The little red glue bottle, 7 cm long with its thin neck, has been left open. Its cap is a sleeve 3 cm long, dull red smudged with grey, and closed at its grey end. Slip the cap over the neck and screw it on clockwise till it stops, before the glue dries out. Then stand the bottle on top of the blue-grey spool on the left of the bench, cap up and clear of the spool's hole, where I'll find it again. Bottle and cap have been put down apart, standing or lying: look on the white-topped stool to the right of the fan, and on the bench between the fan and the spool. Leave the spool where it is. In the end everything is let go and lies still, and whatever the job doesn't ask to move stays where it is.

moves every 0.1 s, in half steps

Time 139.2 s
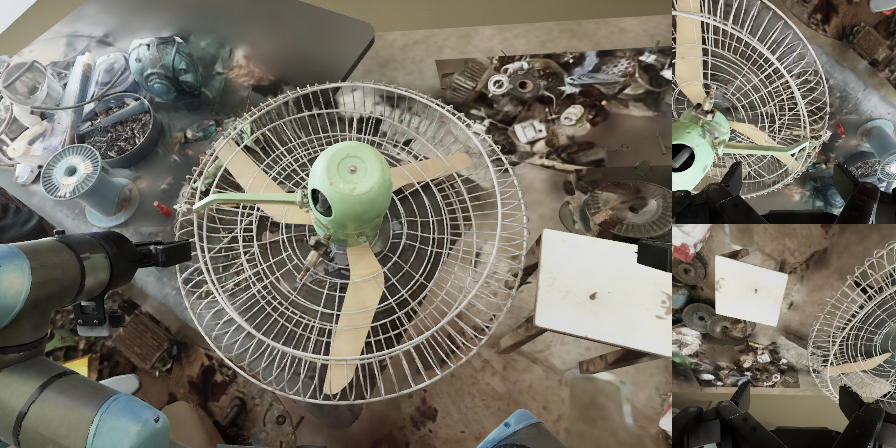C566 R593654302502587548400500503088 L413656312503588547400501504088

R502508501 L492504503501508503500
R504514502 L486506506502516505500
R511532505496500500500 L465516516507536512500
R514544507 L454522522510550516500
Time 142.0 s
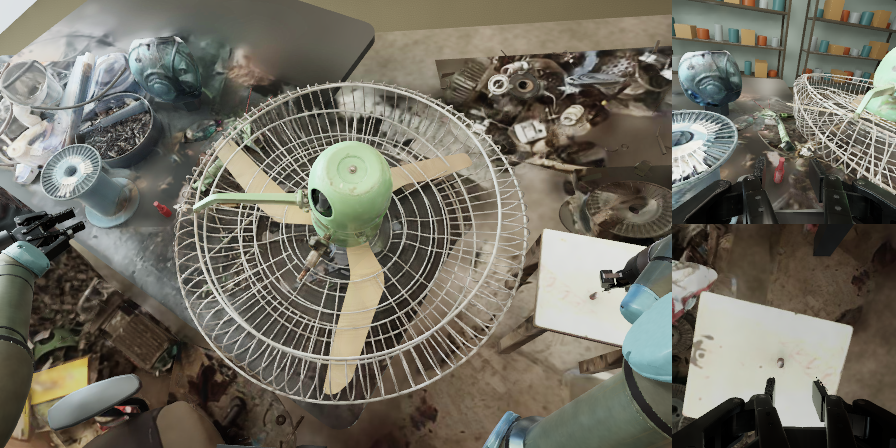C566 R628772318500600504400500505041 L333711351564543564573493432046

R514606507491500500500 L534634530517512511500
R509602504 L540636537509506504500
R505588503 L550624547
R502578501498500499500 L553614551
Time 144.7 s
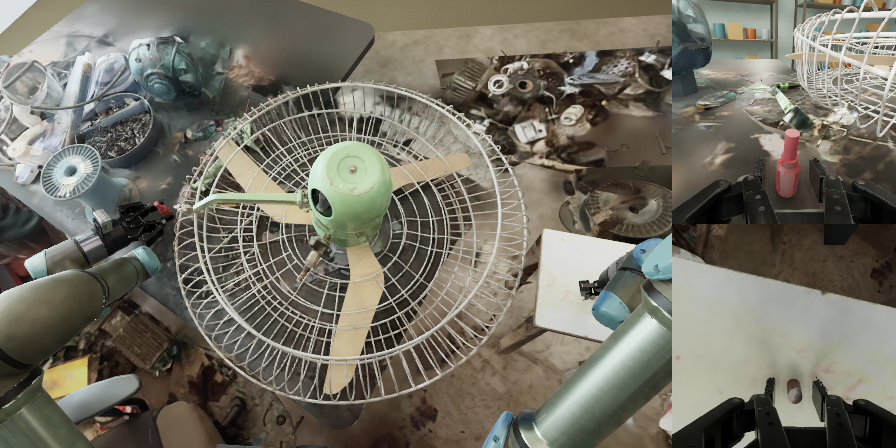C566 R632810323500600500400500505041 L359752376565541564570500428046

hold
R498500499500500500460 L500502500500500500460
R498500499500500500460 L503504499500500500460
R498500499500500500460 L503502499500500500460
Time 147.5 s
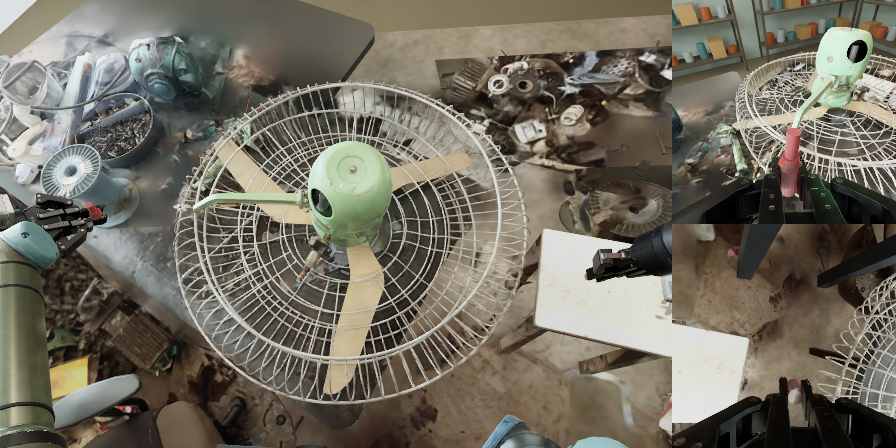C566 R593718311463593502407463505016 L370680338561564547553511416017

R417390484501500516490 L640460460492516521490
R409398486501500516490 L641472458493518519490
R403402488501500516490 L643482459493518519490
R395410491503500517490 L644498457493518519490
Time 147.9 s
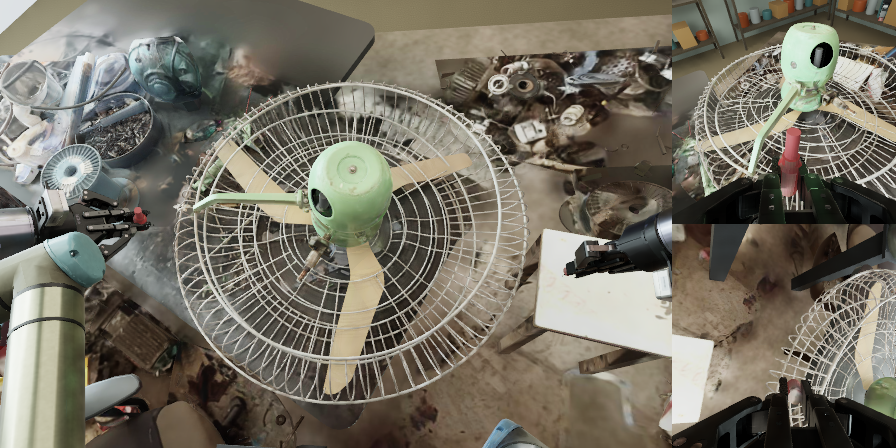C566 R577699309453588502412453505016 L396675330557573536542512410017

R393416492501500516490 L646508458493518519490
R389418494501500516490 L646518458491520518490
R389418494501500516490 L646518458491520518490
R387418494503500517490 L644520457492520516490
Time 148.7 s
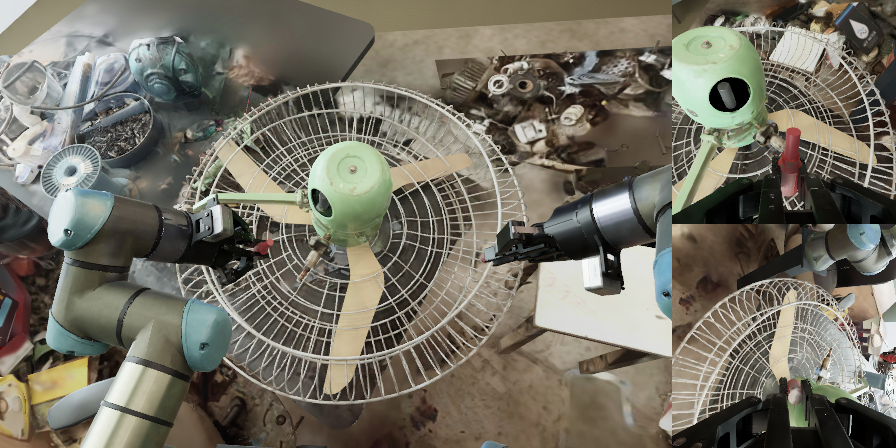C566 R536671306436576503424436504016 L449681315546588515515509402017

R384456496502500514490 L643520459490520515490
R393480501501500512490 L645518460488520514490
R400494500500500509490 L645516464491520513490
R422508500501500507490 L637510471492518512490
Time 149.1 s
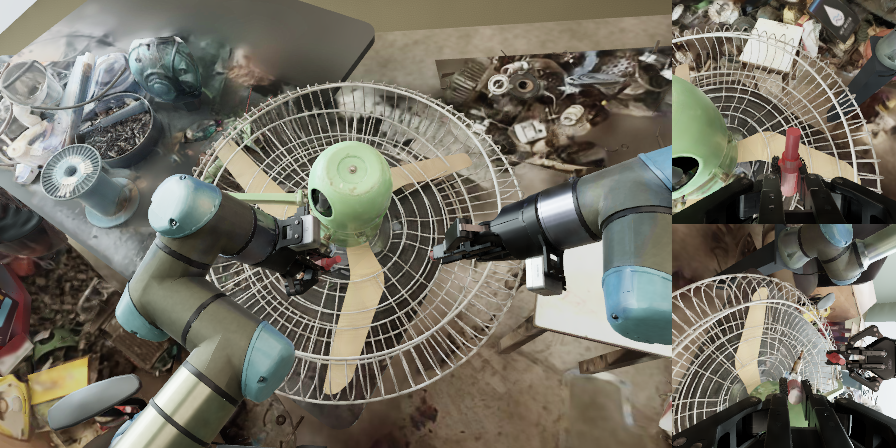C566 R517667307430572503428430504016 L476685308539592504502503400017

R436514500 L630508477493514510490
R462512501 L603504486495508506490
R475508501 L583502490496506503490
R491502500 L551498496
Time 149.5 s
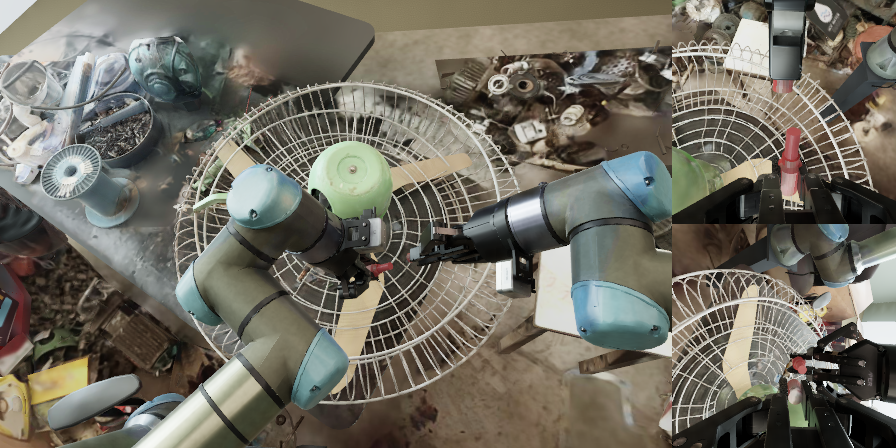C566 R510669307430571504429429504016 L494686306535594499496500400017

R496502500 L534498499
L513498500
L504498500
hold
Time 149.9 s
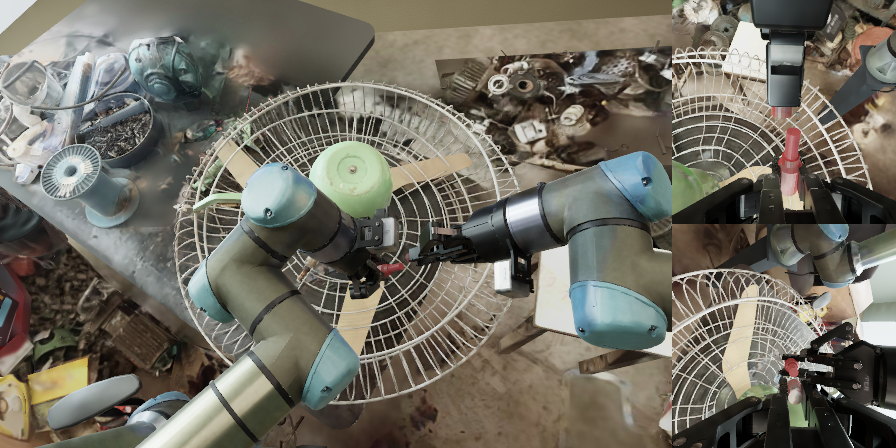C566 R510669307430571504429429504016 L497686305535594498495500400017

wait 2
R496502494
R494504490501502498490
R489506486
R487508485502502496490
R487510489
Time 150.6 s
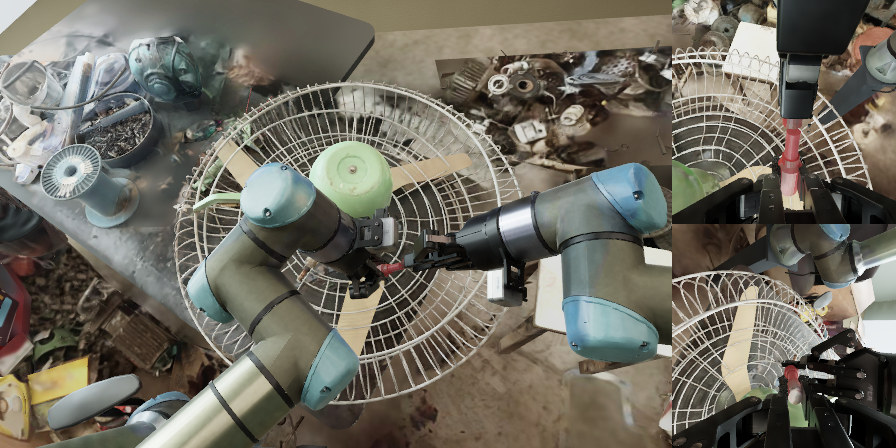C566 R508670305430572505429430504016 L497685306535593498495500400017

R488510496
R488510501
R488512501
R484516501
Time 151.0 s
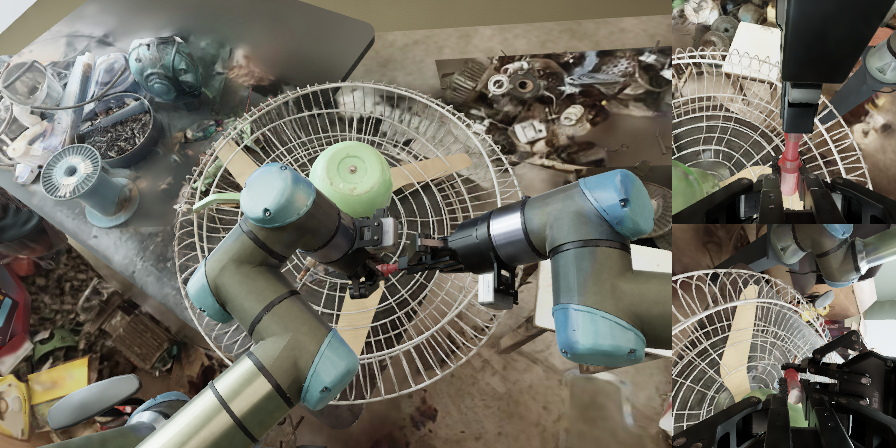C566 R506672304431572505428431504016 L497685305535593498495500400017

R481520502
R482518500
R488514501
R493508501479524503490
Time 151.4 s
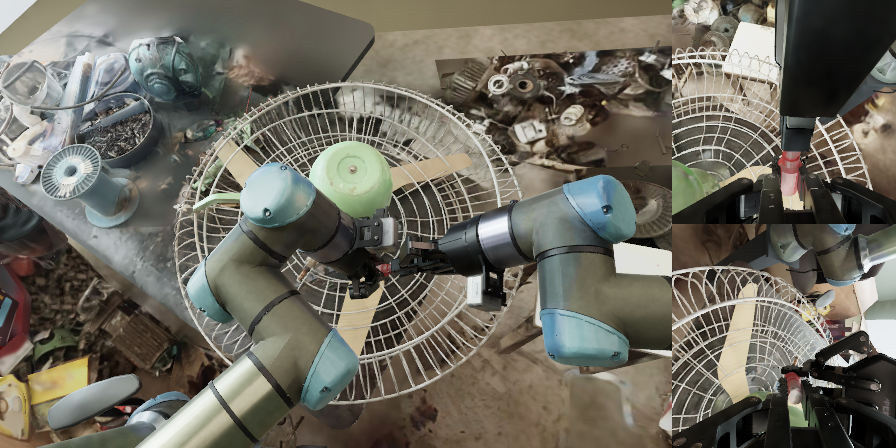C566 R503675305431572505428430506016 L497685306535593498495500400017

R496504500455546505490
R498502499428572507490
R498502499418580509490
R500502500411588510490
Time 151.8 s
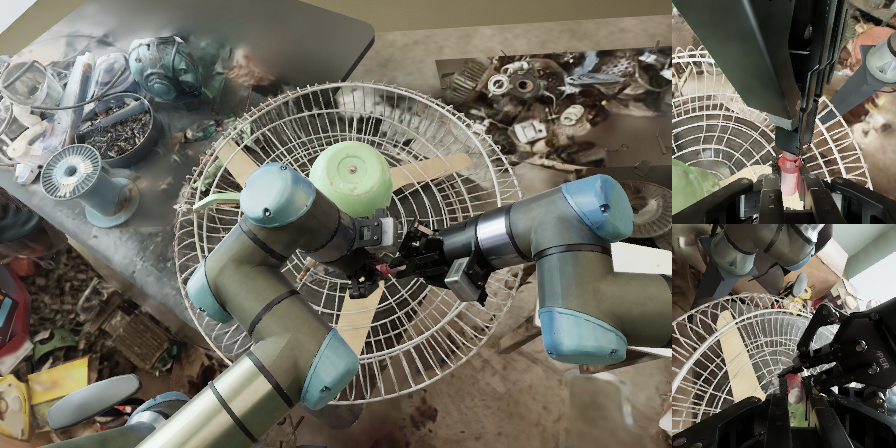C566 R502675305430571505447443563016 L497686306535594498495500400017

R500502500412588510490
R500502500411590510490
R500502500412590508490
R502502501412588508490
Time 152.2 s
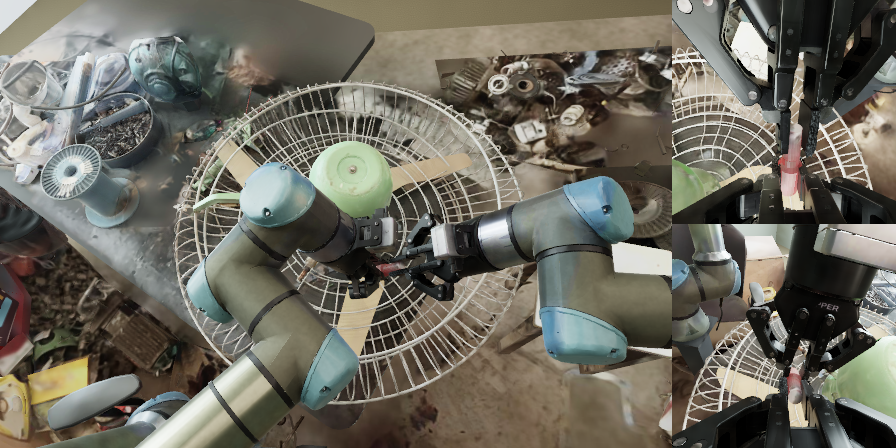C566 R502676305429570505499491600016 L497685306535593498495500400017

R503502499413588509490
R503502499413588509490
R503502499412590508490
R501502498412588508490
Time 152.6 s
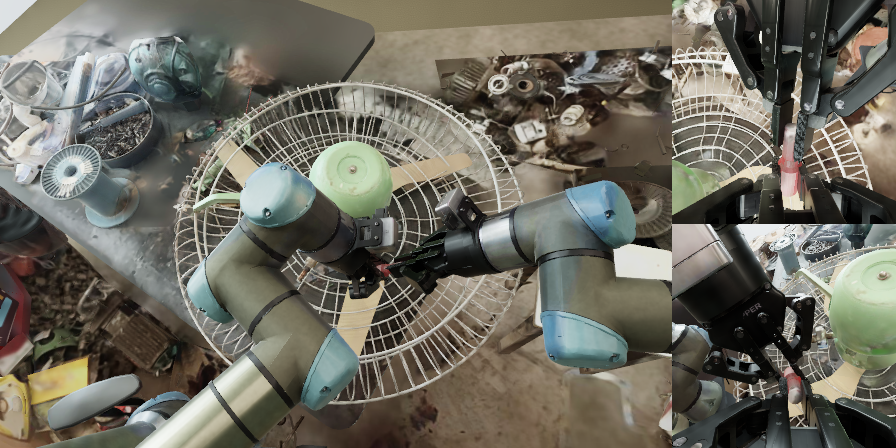C566 R502676305428569507545538581016 L497685306536593498495500400017

R501500498412588510490
R501500498412588510490
R501500498412590510490
R501500498412590508490
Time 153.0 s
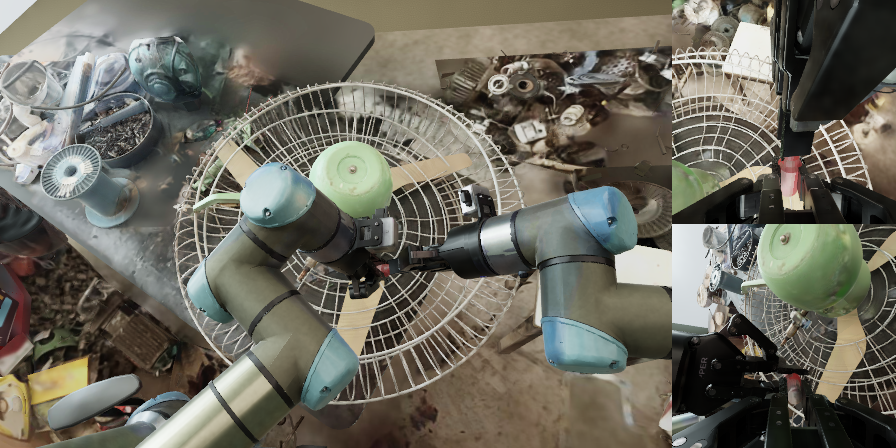C566 R502676305429569509570571504016 L497685306536593498495500400017

R501500498412588508490
R501500498425574508490
R500500500439562506490
R500500500468534502490
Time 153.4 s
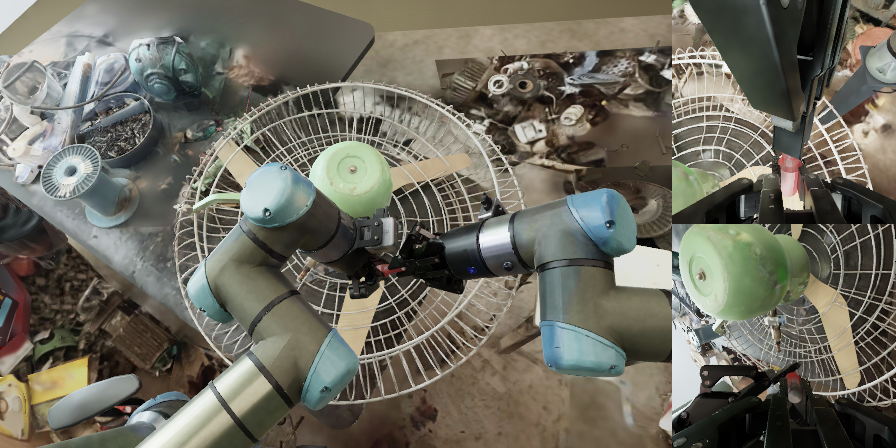C566 R503676305430571509554562443016 L497685306536593498495500400017

R500500500487514500490
hold
hold
R501498498500500500535
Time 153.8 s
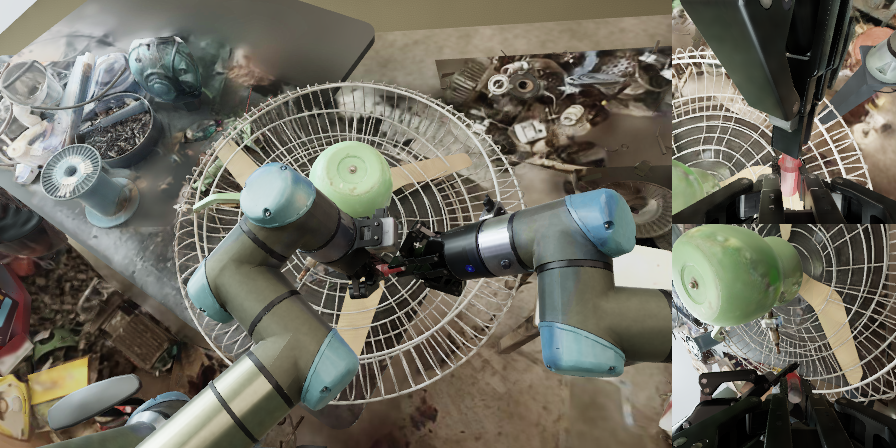C566 R503676305430571510553560440016 L497685306535593498495500400017

R501498498500500500535
R501498498500500500535
R502498501500500500525
R504494500500500500513
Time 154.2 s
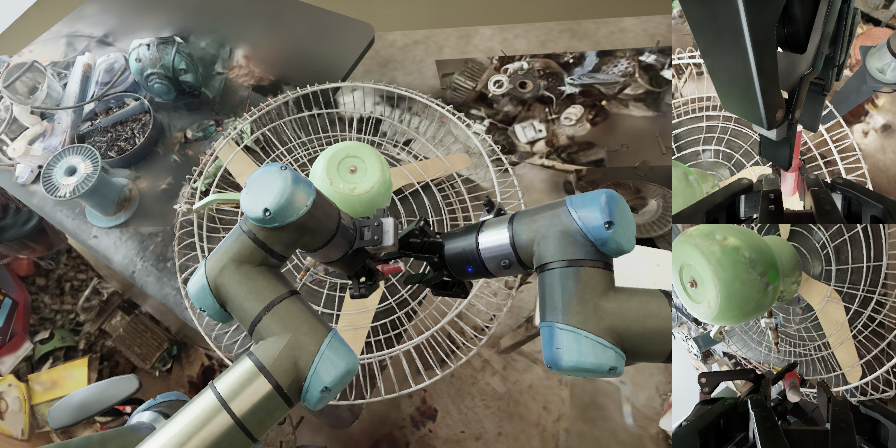C566 R503676305430571509553560440050 L497685305536593498495500400017

R509490500
R521478497
R533466496
R551448496 L497492501
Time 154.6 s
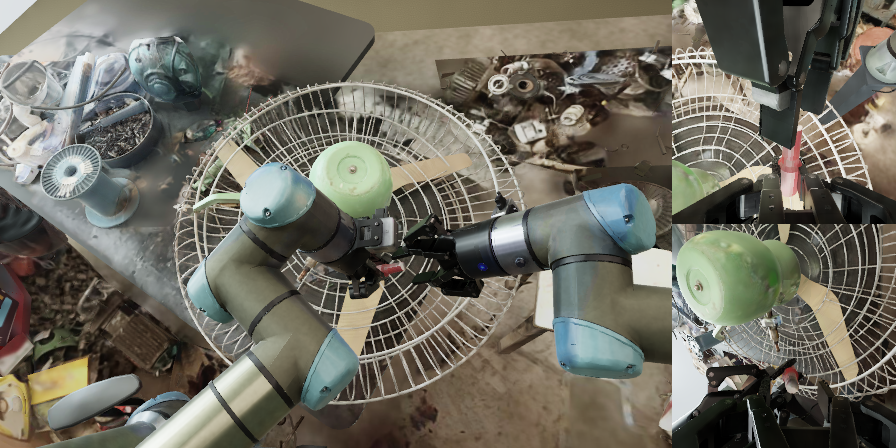C566 R507672304430571509553560439050 L497685306536593498495500400017

R561438494 L495484502
R561436494 L475470506502496501490
R557442492 L460460509503494499490
R542458496 L428456520505486498490
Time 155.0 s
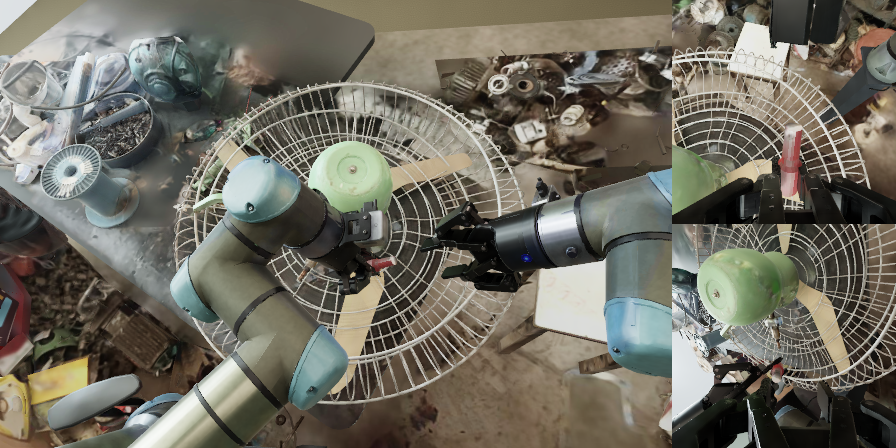C566 R517661303430571509552560439050 L492680307536593501498501400017

R530468497 L407460530508482497490
R513486497 L380476544511474496490
R507494499 L367492548512472495490
L357502555512468493490
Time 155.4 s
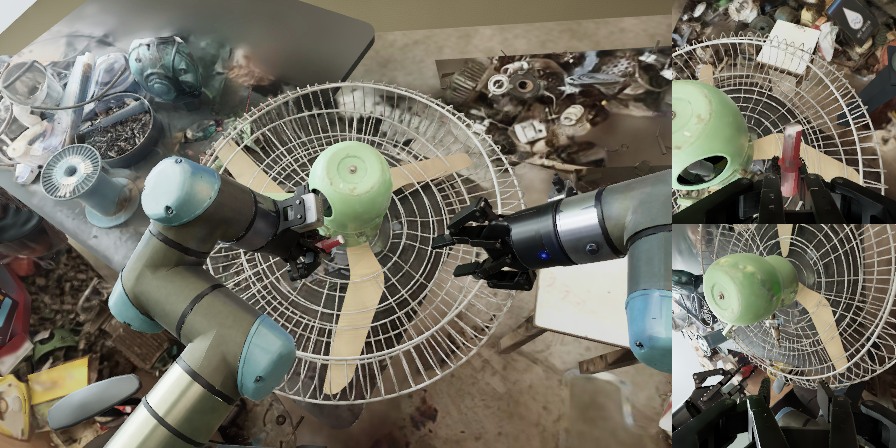C566 R520659303430571509552560440050 L471675315537592513514508401017

L355504554512470493490
L355504556513470491490
L355504556513470491490
L355504556514468489490
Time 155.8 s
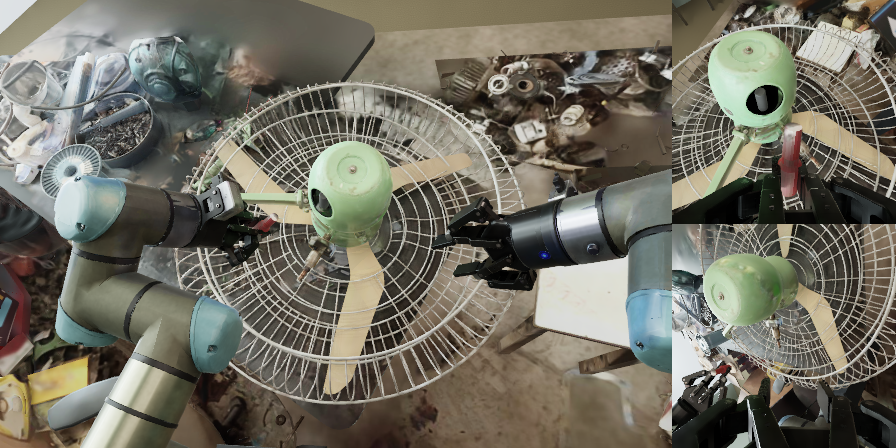C566 R520659303430571509553560440050 L444676326539588528534515407017

L357506555514468489490
L355508554512470488490
L357508555513472486490
L355510554512472486490
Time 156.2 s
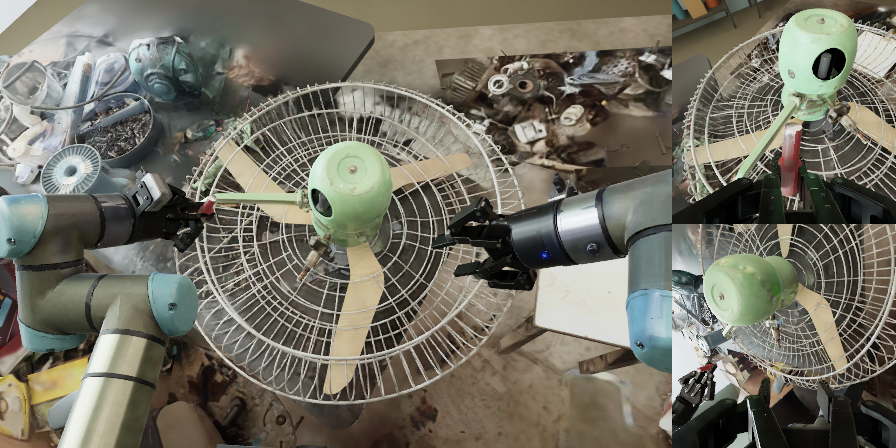C566 R520659303430571509553560440050 L418677336538582543552520417017

L357510555514472485490
L357516555512472484490
L356516556513472482490
L356518556513472482490
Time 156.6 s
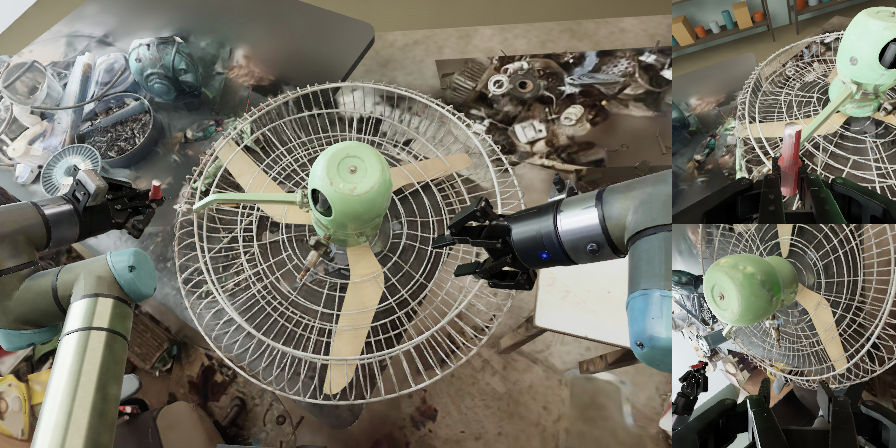C566 R520659303430571509553560440050 L395679345538574555566520428017

L356520556513472482490
L357522555514474480490
L357524555514476480490
L357524555515476478490
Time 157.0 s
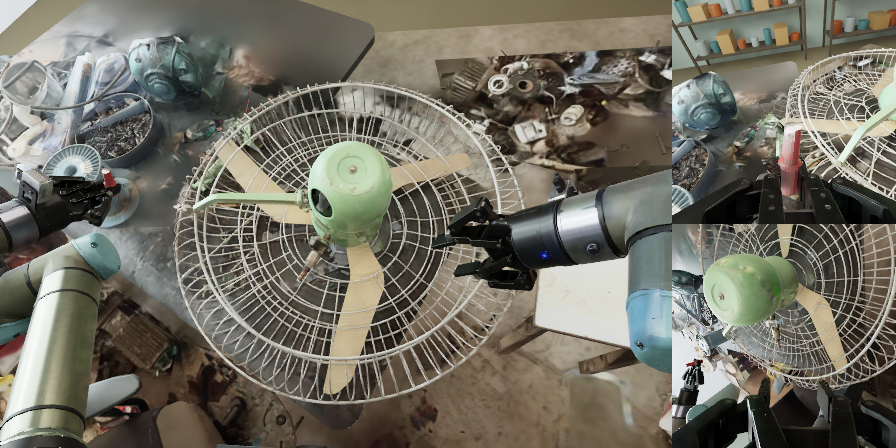C566 R520659303430571509553560440050 L365683357535563569581517444017

L357522555515476478490
L355522554514476476490
L357522555513478478490
L360530554514480476490
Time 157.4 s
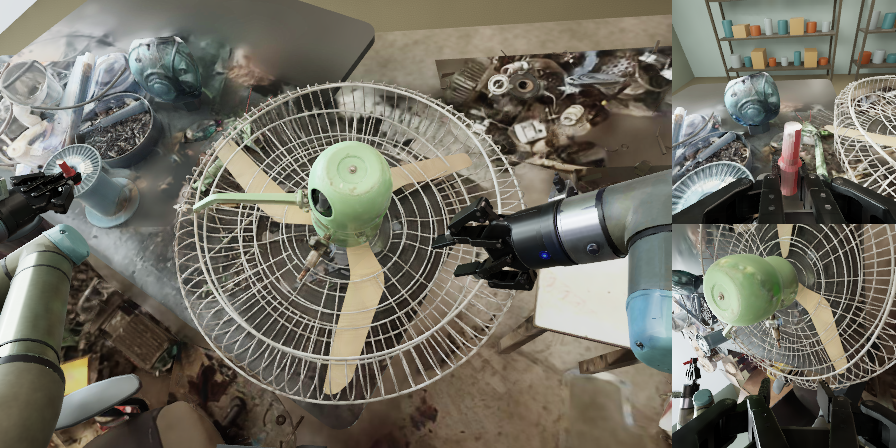C566 R520659303430571509553560440050 L339687367532551580590509458017

L365534552514480476490
L380550544512482479490
L394560539511484483490
L424566527508490488490
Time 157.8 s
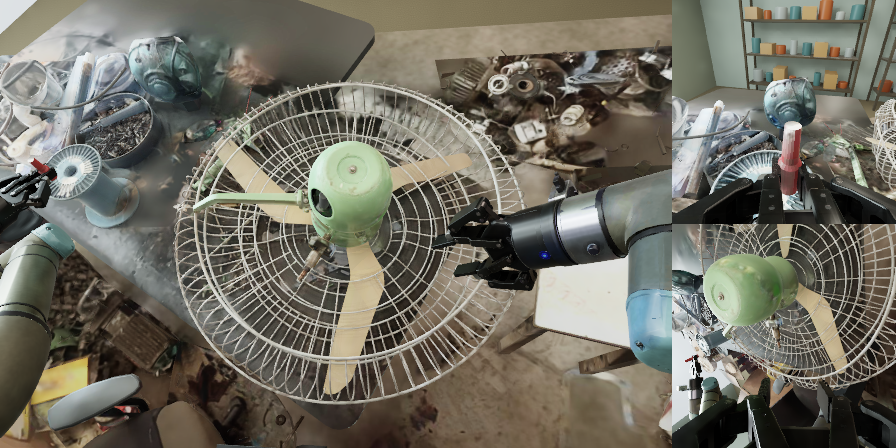C566 R520659303430571509553560440050 L318695375529540587595500468017

L444564519504494491490
L471546510
L481532506
L495512502
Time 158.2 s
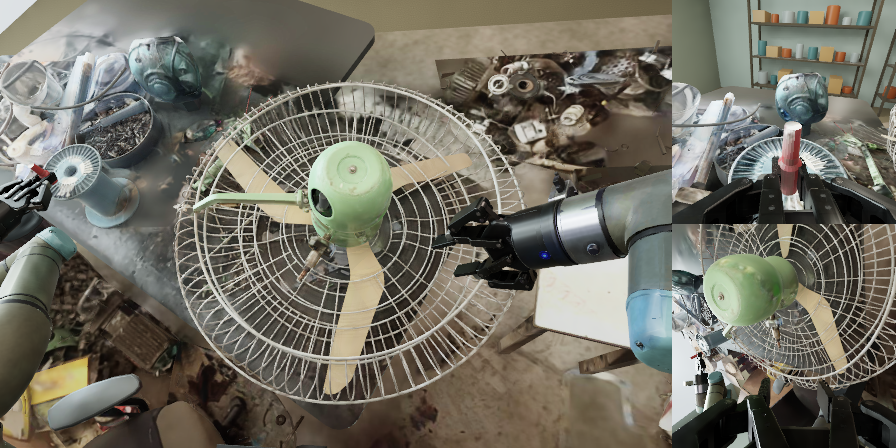C566 R520659303430571509553560440050 L312703378528538588595498470017

L497506501
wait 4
L503508499
L504514500
L508524502
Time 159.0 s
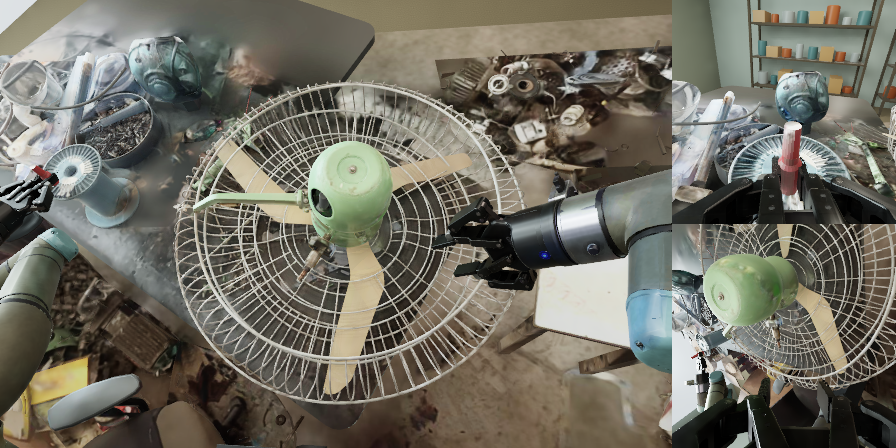C566 R520659303430571509553560440050 L312704378528538588595498470017

L510530503
L510524503
L506516501
L504508502
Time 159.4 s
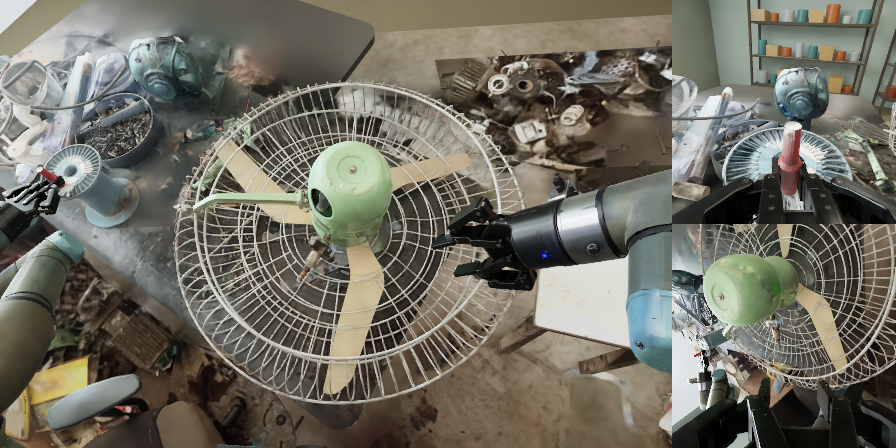C566 R520659303430571509553560440050 L313708378528538588595498470017

L502506501
L502504501
L502504501
L502504501
L502504501
L502504501
L502504501
L502504501
L502504501
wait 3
L502504501500500500525
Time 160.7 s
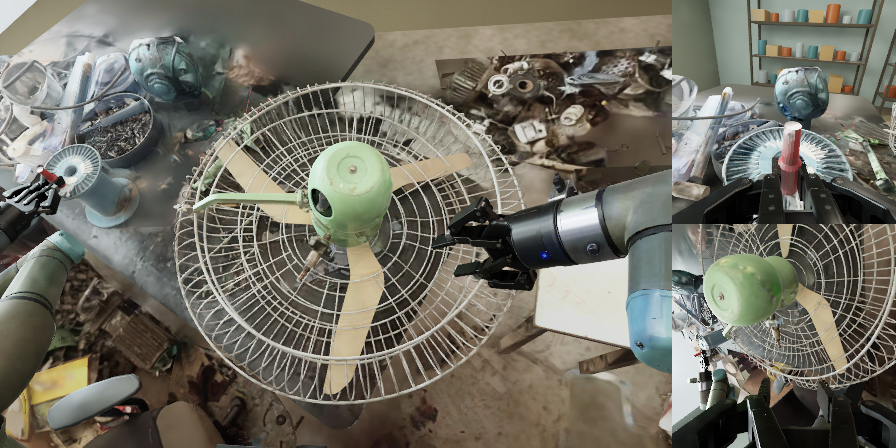C566 R520659303430571509553560440050 L313708378528538588595498470017

L502504501500500500525
L502504501500500500525
L503502499500500500516
L499498493
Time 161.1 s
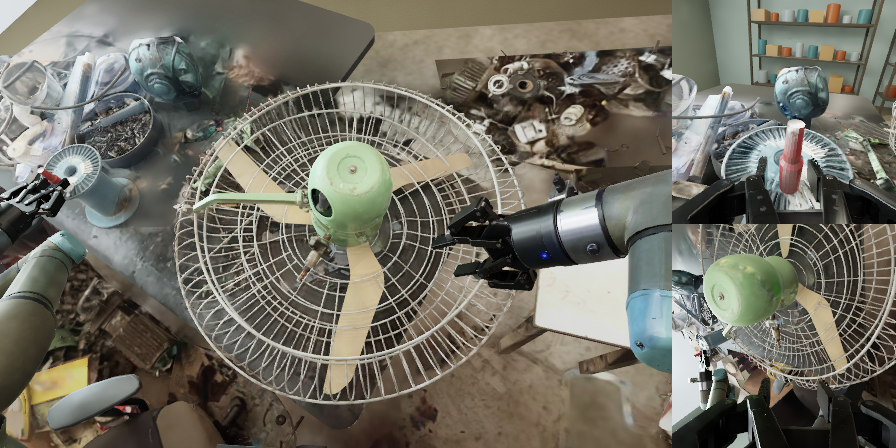C566 R520659303430571509553560440050 L313709378528538588595498470042

L497494487
L491482473
L487474463
L481460444
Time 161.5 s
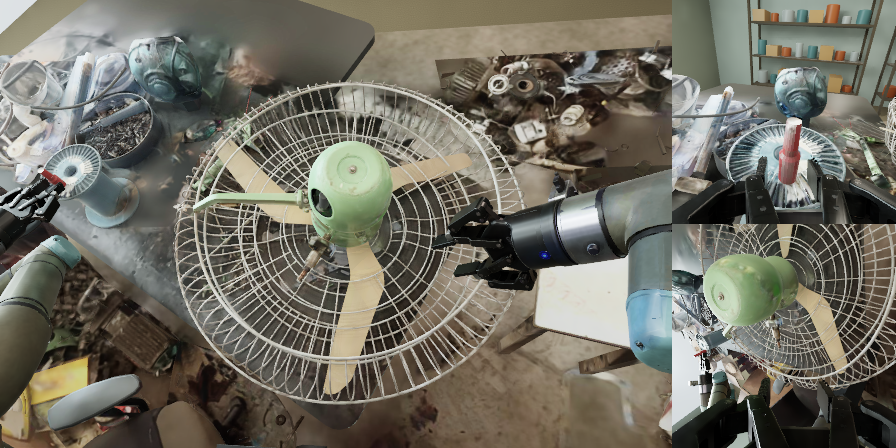C566 R520659303430571509553560440050 L312706373528538588595498470042

L479450434
L479442434
L482444442
L485456457
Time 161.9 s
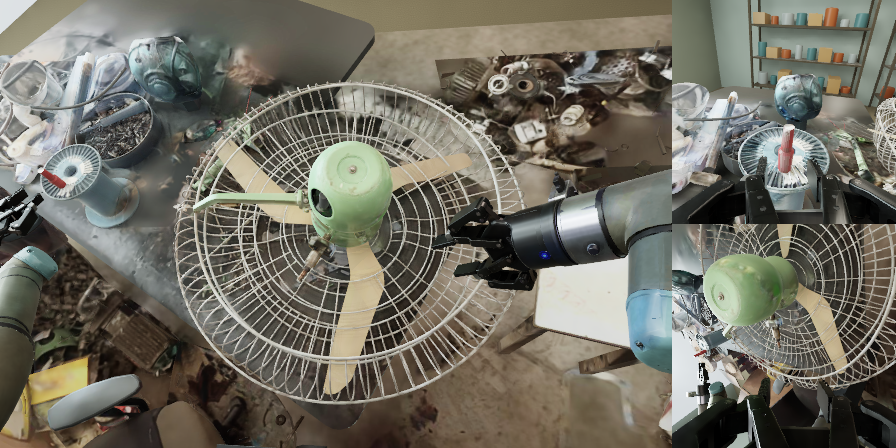C566 R520659303430571509553560440050 L308698362528538588595498470042

L489466468
L496482485
L499490493
L501496498
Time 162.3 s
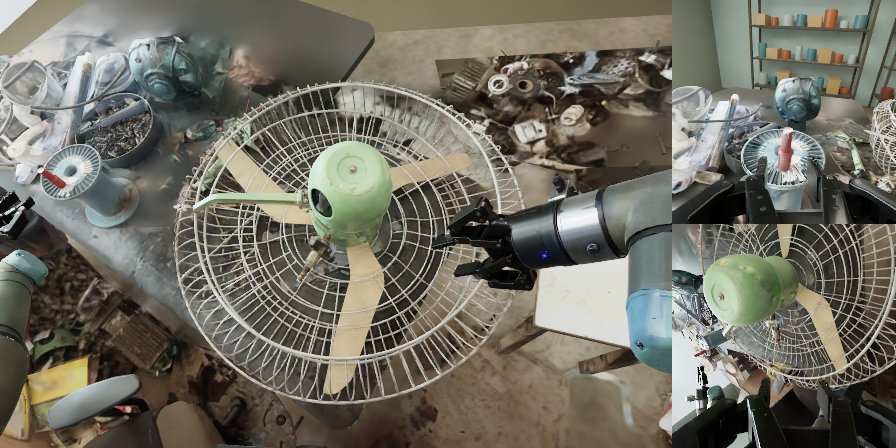C566 R520659303430571509553560440050 L307695359528538588595498470042

L499496497
L499496497
L499496497
L500496500
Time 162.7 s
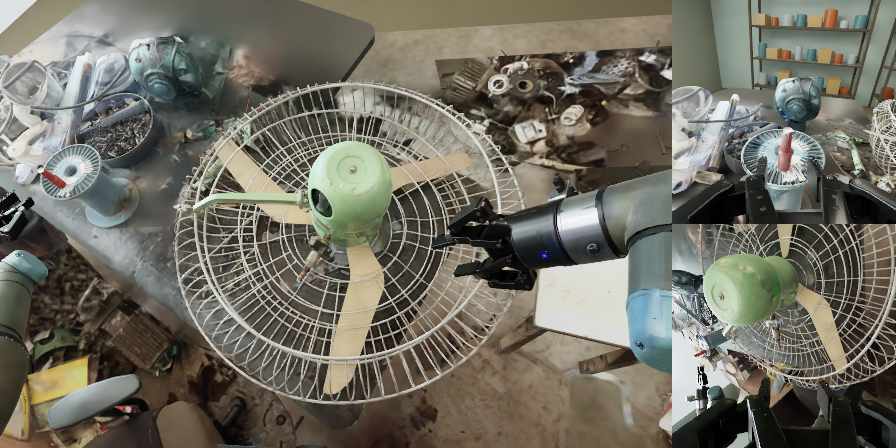C566 R520659303430571509553560440050 L307695359528538588595498470042

L500496500
hold
hold
hold
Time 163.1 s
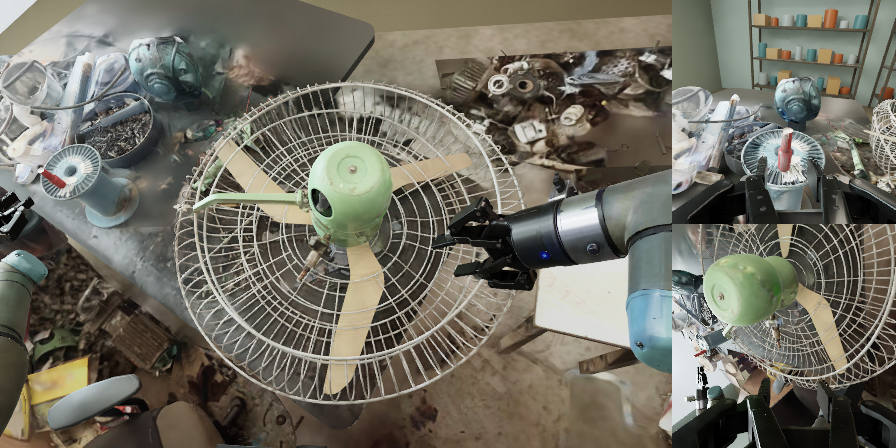C566 R520659303430571509553560440050 L307695359528538588595498470042

hold
hold
hold
hold
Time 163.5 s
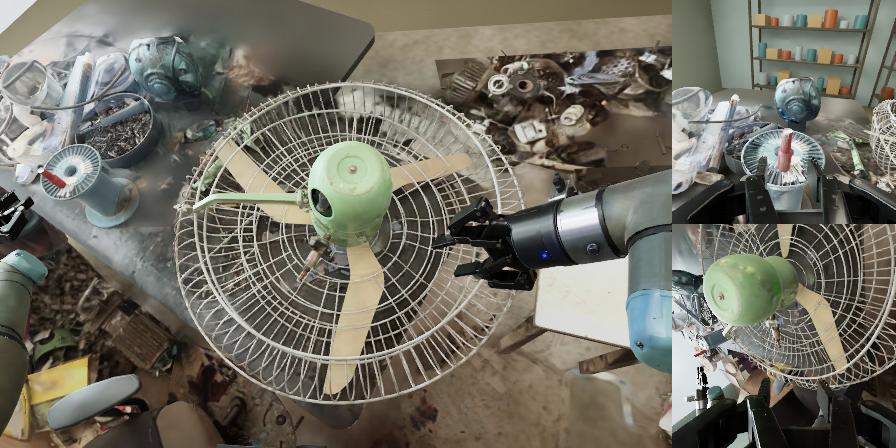C566 R520659303430571509553560440050 L307694359528538588595498470042

done
